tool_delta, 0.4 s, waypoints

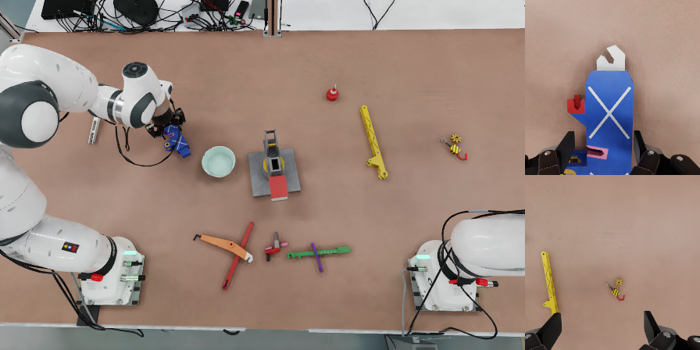R 659 556 648, 2 100 3, 100 -2 2, 89. L -371 1035 600, 0 100 1, 85 0 53, 66. Camera 1060, -2 93 38, 100 3 0

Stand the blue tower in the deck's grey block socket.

L507504512500499501501
